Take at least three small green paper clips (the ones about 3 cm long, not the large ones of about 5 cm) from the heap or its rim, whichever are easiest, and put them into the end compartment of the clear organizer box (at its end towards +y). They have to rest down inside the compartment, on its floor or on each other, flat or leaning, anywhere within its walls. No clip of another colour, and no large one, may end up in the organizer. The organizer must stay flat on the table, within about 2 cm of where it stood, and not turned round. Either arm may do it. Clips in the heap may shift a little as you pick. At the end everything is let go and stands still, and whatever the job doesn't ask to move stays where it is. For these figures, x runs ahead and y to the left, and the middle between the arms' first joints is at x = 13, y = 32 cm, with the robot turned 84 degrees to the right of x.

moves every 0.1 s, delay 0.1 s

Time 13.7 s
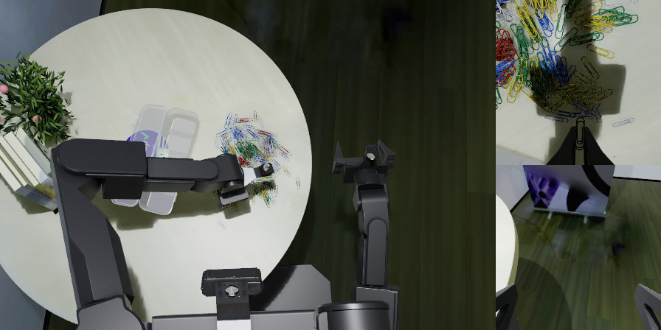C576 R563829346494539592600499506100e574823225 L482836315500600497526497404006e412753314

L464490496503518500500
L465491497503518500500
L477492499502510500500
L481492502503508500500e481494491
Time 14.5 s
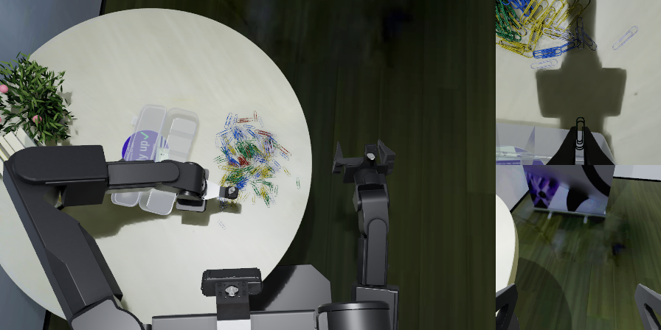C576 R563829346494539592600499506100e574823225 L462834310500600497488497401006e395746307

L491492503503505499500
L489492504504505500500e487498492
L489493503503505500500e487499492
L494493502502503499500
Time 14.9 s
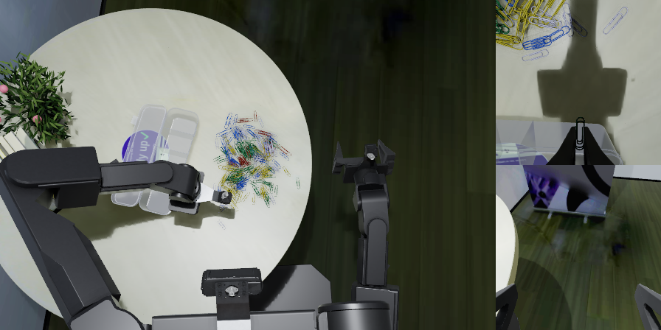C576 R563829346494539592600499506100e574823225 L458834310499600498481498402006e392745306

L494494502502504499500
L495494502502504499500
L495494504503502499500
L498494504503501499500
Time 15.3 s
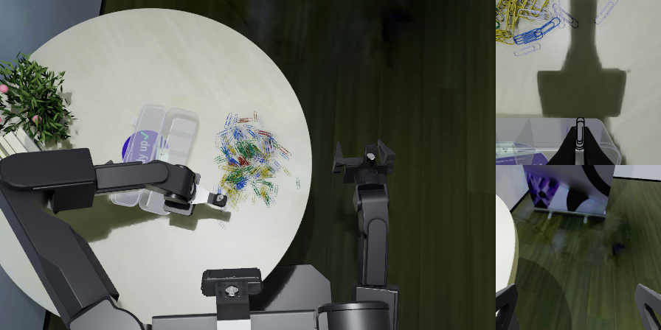C576 R563829346494539592600499506100e574823225 L456834309500600498477498403006e390745304

L499494504
L500494504
L500494504
L500494504
L499495504
L500496504
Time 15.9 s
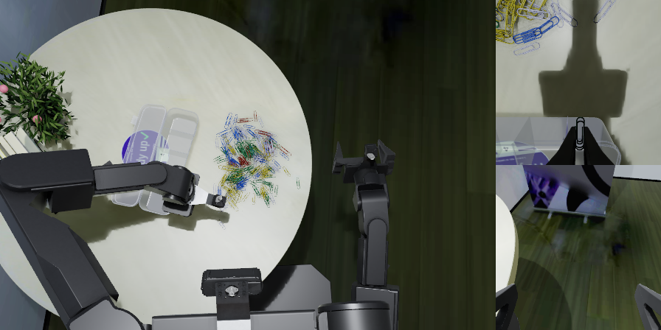C576 R563829346494539592600499506100e574823225 L456833309500600498477498403006e389745304

L500497503
L501498501
L500498501
L500499502
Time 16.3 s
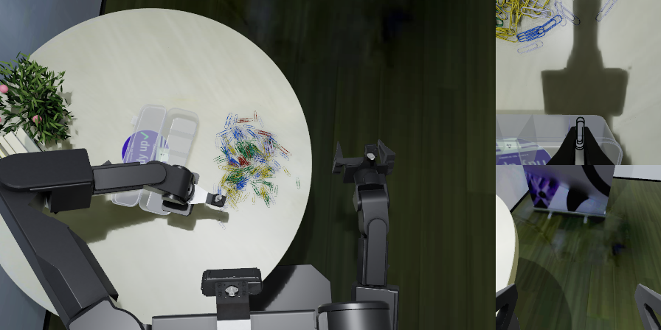C576 R563829346494539592600499506100e574823225 L456833310500600499476499403006e389744304

hold
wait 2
L487500501
L474500500
L462501500
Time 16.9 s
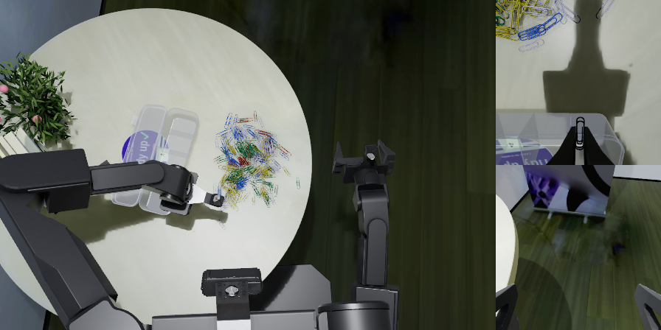C576 R563829346494539592600499506100e574823225 L452832311501600500476501403006e386743301

L461502498499500501500
L474503496e481503484
L481510497e487509488
L486517498
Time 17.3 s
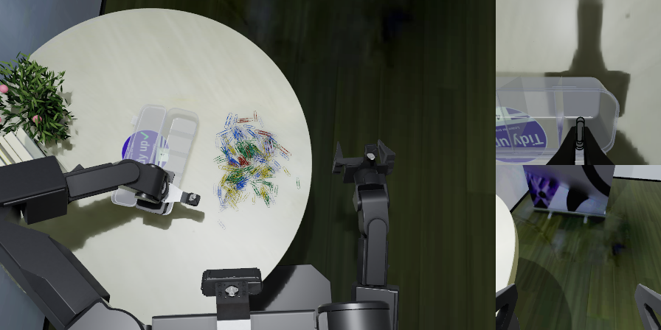C576 R563829346494539592600499506100e574823225 L441832311501600502474502403006e378742295

L487524496
L492524497
L497523495
L499520495
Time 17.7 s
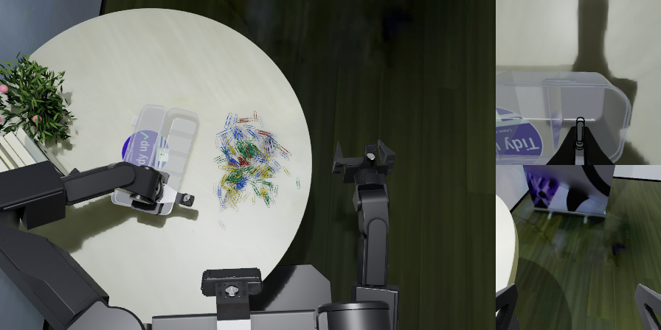C576 R563829346494539592600499506100e574823225 L437839311501600502476502403006e376745293

L500515495
L501514495
L503514494
L503515493e504514502
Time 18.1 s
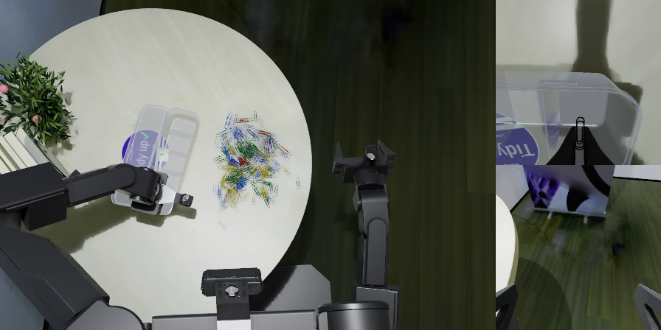C576 R563829346494539592600499506100e574823225 L436841312501600502477502403006e376748293

L503515493e504514502
L504514495
L504509499
L505507499499501500515
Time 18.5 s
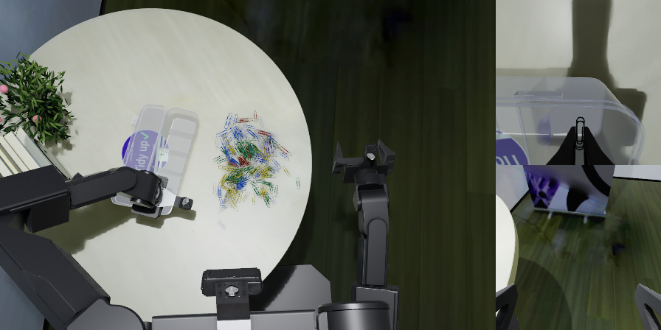C576 R563829346494539592600499506100e574823225 L436845311500600501477501403006e377750293

L506505497499501500515
L506505497499501500510
L506505496
L506505496
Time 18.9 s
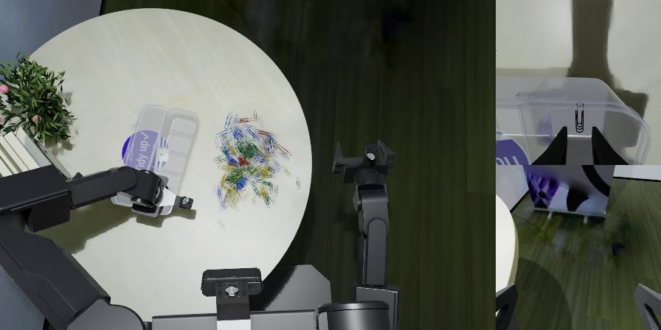C576 R563829346494539592600499506100e574823225 L436846310500600500476500403020e377751293

L504503498
hold
hold
hold
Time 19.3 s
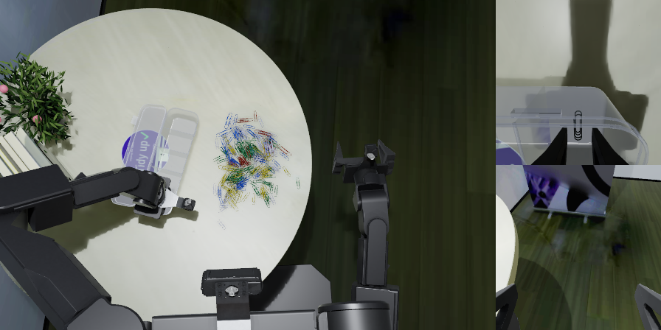C576 R563829346494539592600499506100e574823225 L437847310500600500476500403020e378751294

hold
L500487499
L500474499
L502463501
L501458504
L505468503
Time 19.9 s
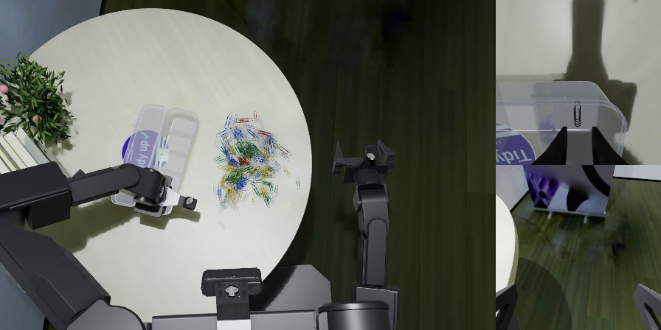C576 R563829346494539592600499506100e574823225 L438837310499600499475499403020e378747294

L513477503
L525488503
L537493506
L530496504500503498500e517509514
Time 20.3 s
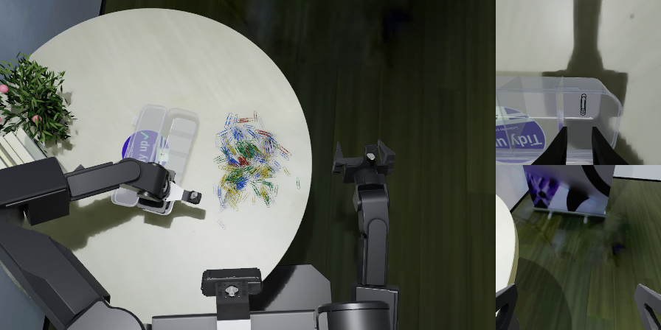C576 R563829346494539592600499506100e574823225 L446832311499600500476499403020e380745297

L527498504e516510512
L528501506
L537501506
L539500506
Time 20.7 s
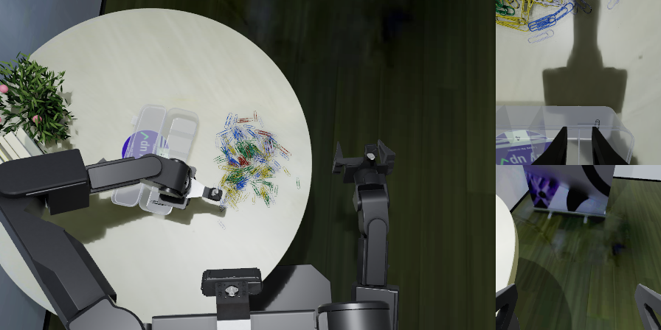C576 R563829346494539592600499506100e574823225 L459831314500600500474500403020e389748303

L535501506
L535502506
L537501507
L536502507
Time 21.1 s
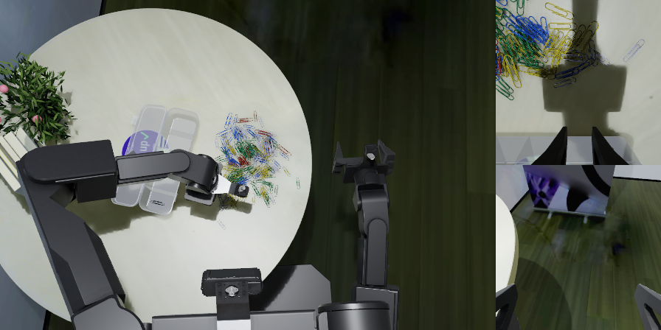C576 R563829346494539592600499506100e574823225 L473832316500600500474500403020e402751310

L536502507
L536504506
L536506506
L535508507
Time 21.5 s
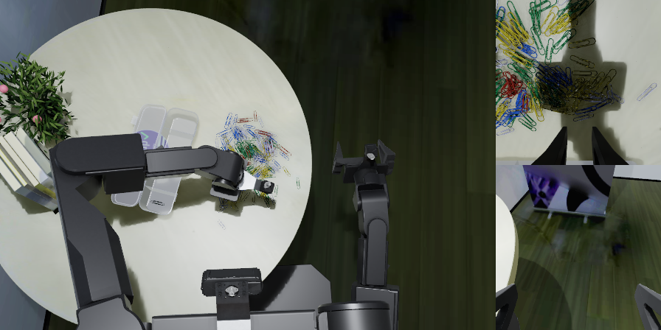C576 R563829346494539592600499506100e574823225 L487834319501600500474500404020e416754315

L535510507
L534512507500500500500
L531512506
L517507505
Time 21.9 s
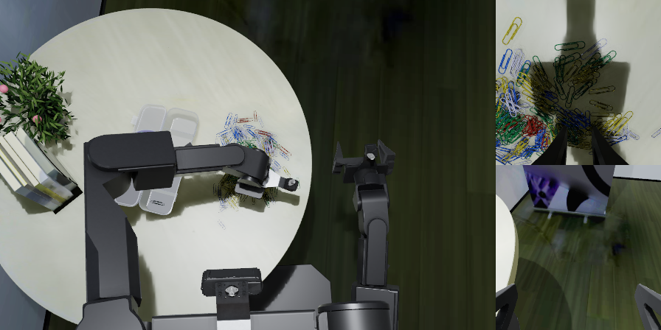C576 R563829346494539592600499506100e574823225 L501838321501600500473500404020e428757317

L512508505
L511509505e518500501
L515510503e521501501
L511508502
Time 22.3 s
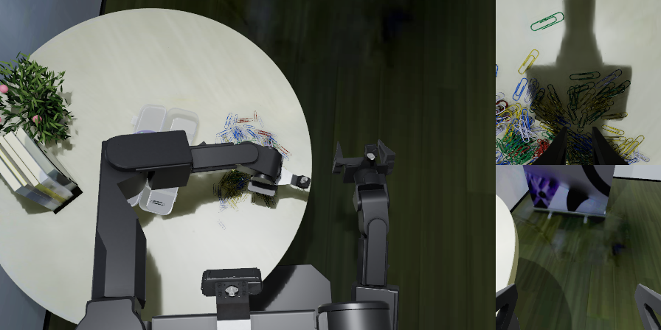C576 R563829346494539592600499506100e574823225 L508840322502600500473501404020e436758317

L505506503
L501509501
L500510499
L500510499
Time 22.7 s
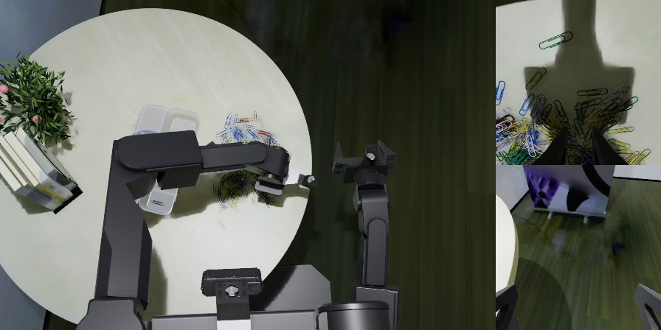C576 R563829346494539592600499506100e574823225 L510842323502600500474500403020e440759317

L500510500
L500510501
L499508500
L497505500
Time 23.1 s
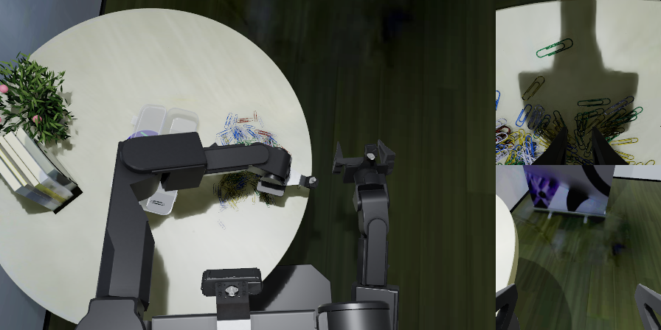C576 R563829346494539592600499506100e574823225 L511845323502600500474500403020e441761317

L497503500
L497502500
L497502500
L497503500e498504499
L498502500e498504499
hold
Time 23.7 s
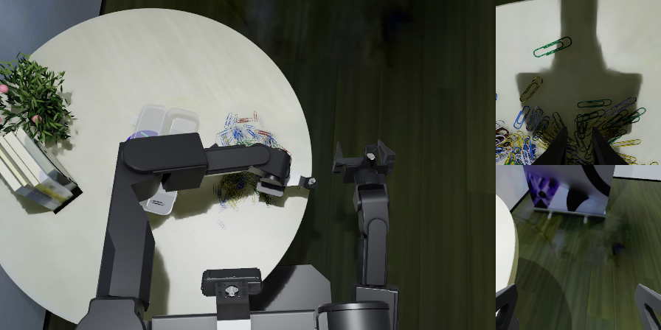C576 R563829346494539592600499506100e574823225 L511846323501600500473500404020e442761317

L500498502
L500497502
L499497502
L499499501
hold
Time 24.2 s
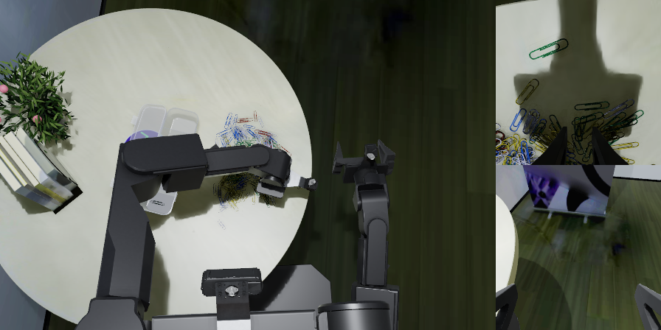C576 R563829346494539592600499506100e574823225 L511846323501600500474500404020e442762316

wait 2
L499504499
L498508499
L497511498
L496511498
L496508499
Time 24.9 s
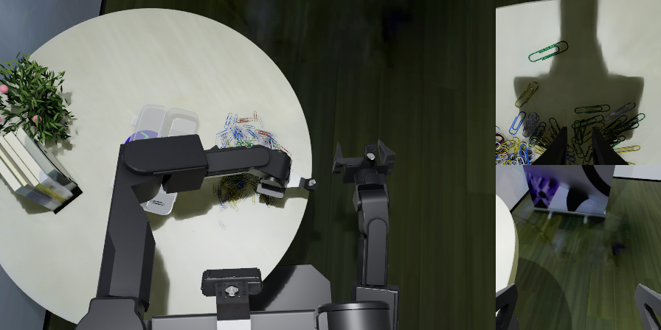C576 R563829346494539592600499506100e574823225 L511847323502600500473500404020e442763316

L496506500
L496505500
L496505499
L497504499
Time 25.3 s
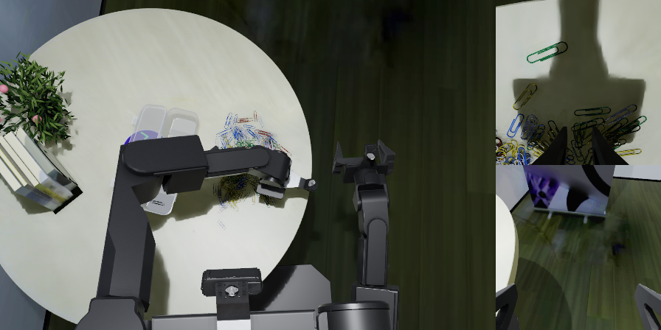C576 R563829346494539592600499506100e574823225 L511848323502600500474501404020e442763316

L497503500
L498502501
hold
L499504500
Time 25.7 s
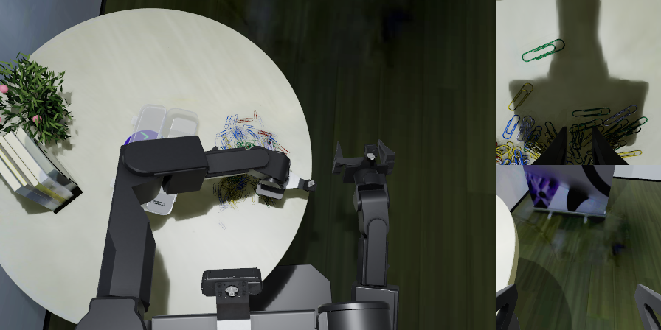C576 R563829346494539592600499506100e574823225 L510849322501600500474500404020e442764316

L499506500
L499508499
L500506500
L501503500e500507498
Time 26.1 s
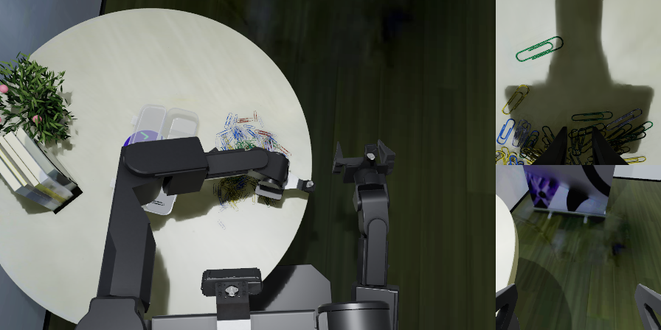C576 R563829346494539592600499506100e574823225 L510851323501600500474500403020e442765316

L501502499e500506498
L502502499
L501502499
L501502499
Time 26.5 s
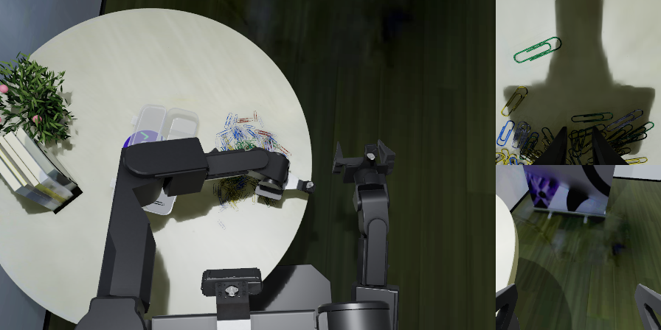C576 R563829346494539592600499506100e574823225 L510851323500600501473501404020e442766315

L501502499
L501502499
L501502499
L501502499499499500495
L501502499499499500495
L501502499499499500495
L501502499499499500495
L501502500499499500495
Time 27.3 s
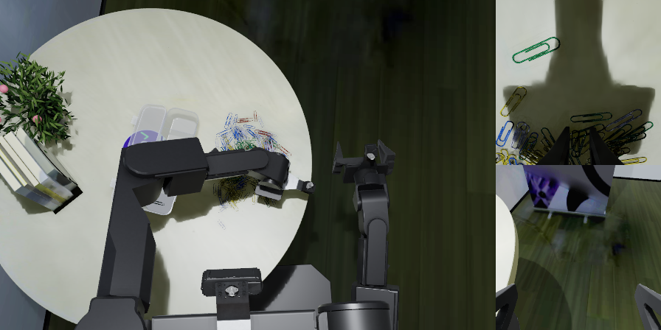C576 R563829346494539592600499506100e574823225 L510851322500600500472500404014e442766315

L501502500499499500495
L501502500499499500495
L501502500499498500495
L501502500500498500495
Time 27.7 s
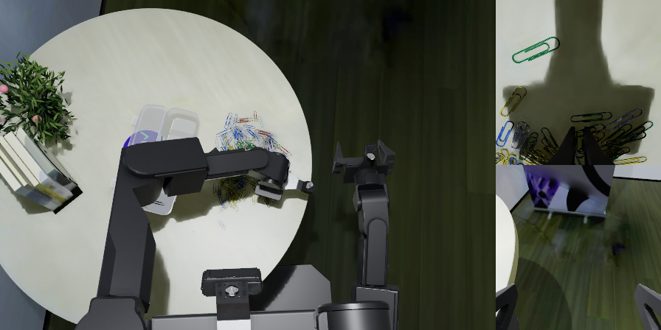C576 R563829346494539592600499506100e574823225 L510851322500600500472500404006e442766315

L501502500500499500495
L501502499499499500495
L501502499499499500495
L501502499499499500508
L501502499
L501502499
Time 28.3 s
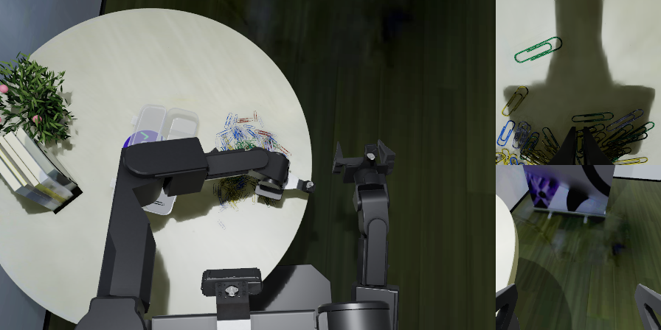C576 R563829346494539592600499506100e574823225 L510851323501600500473501404006e442766315

L501502499
L501502499
L501502499
L501502499
L501502499
L501493499
L501485499
L498475498
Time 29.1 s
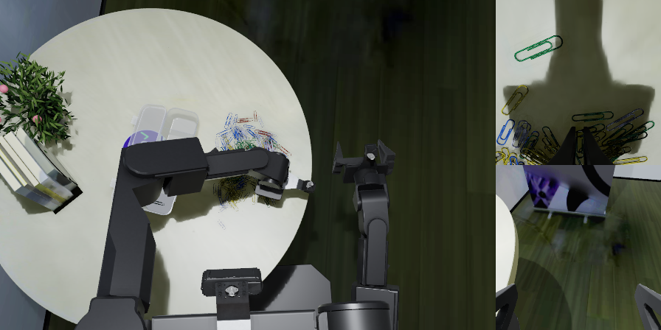C576 R563829346494539592600499506100e574823225 L509851322499600500474499404006e440765316

L496468499
L485467499
L477472495
L482482493
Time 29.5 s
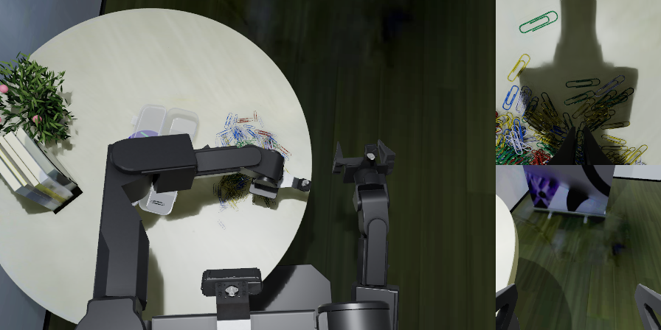C576 R563829346494539592600499506100e574823225 L502842321499600500474500403006e433761316

L483484493
L479482492
L471480492
L466483494
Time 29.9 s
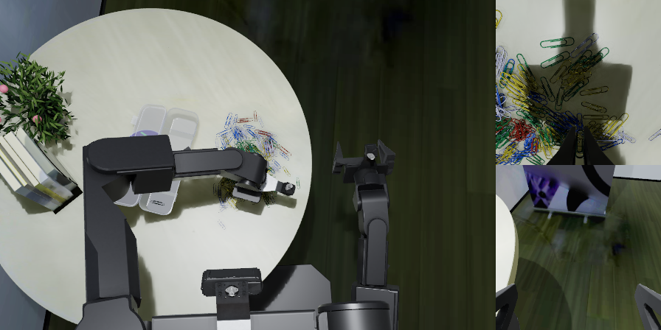C576 R563829346494539592600499506100e574823225 L492839319499600500474499403006e422758315

L469485492e467483495
L469487491500500498500e467483493
L465489492
L464493489
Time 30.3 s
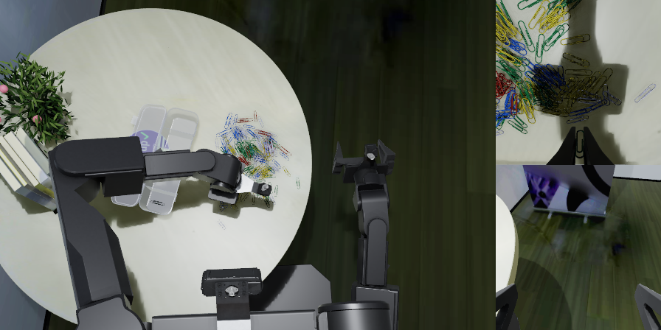C576 R563829346494539592600499506100e574823225 L480835316500600499475499403006e410754313

L464494490
L480493494
L483493496
L483493496
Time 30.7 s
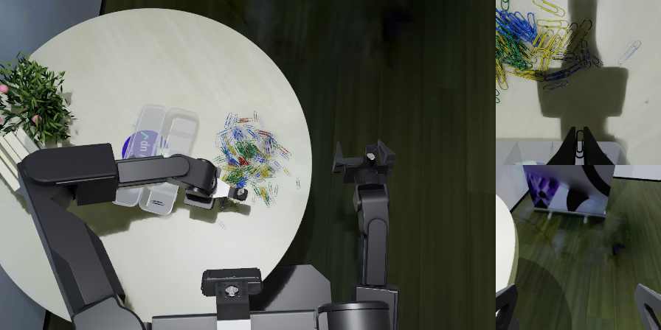C576 R563829346494539592600499506100e574823225 L468835313500600499475499403006e397752308

L478494495
L480495497
L490494497
L493494499
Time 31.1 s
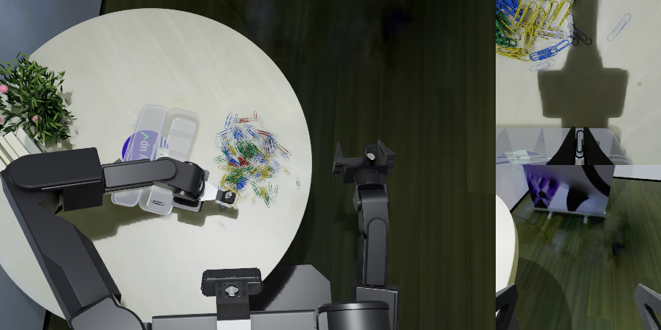C576 R563829346494539592600499506100e574823225 L461834312500600499476499403006e392750305

L493494499
L492495499
L492495499
L493495499
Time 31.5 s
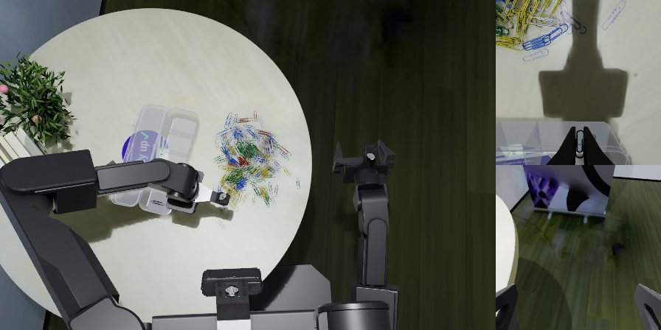C576 R563829346494539592600499506100e574823225 L457834311500600499476499403006e389750303

L493495500
L494495500501500500500
L497495501
L500495501
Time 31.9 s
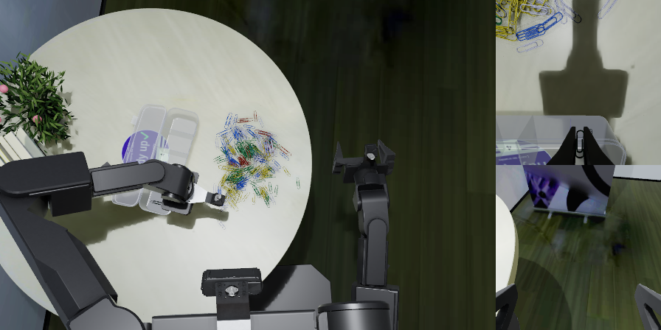C576 R563829346494539592600499506100e574823225 L455834310500600499476499403006e387749302

L501495501
L501496501
L501496501
L501497501
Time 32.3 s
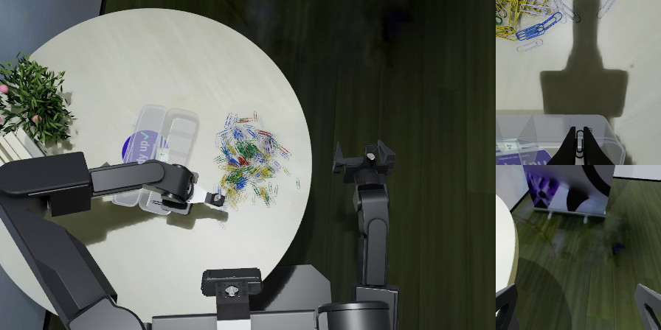C576 R563829346494539592600499506100e574823225 L455833310500600499475499403006e387749302

L500498500
hold
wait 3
L488500501
L476500501
